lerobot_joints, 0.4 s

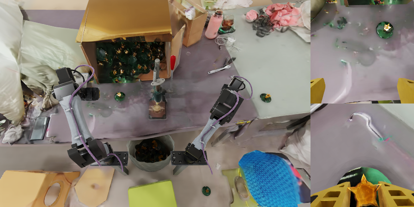R joints -37 123 76 6 -3 -3, 451 -552 57, 64 -40 -65, -53 -85 0, 26. L joints 24 72 84 -73 12 21, 269 312 285, 52 0 -85, 1 -100 0, 75. Camera -192 -19 1002, 49 -2 -87, -1 -100 1
{"right_j1.pos": -36.6, "right_j2.pos": 122.6, "right_j3.pos": 75.6, "right_j4.pos": 6.3, "right_j5.pos": -3.5, "right_j6.pos": -3.1, "right_grip.pos": 28, "left_j1.pos": 24.4, "left_j2.pos": 72.3, "left_j3.pos": 84.1, "left_j4.pos": -73.0, "left_j5.pos": 12.2, "left_j6.pos": 20.8, "left_grip.pos": 81}

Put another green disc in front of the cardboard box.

{"right_j1.pos": -32.8, "right_j2.pos": 107.5, "right_j3.pos": 57.8, "right_j4.pos": 14.7, "right_j5.pos": -6.8, "right_j6.pos": -4.5, "right_grip.pos": 0, "left_j1.pos": 24.4, "left_j2.pos": 72.3, "left_j3.pos": 84.1, "left_j4.pos": -73.0, "left_j5.pos": 12.2, "left_j6.pos": 20.8, "left_grip.pos": 81}
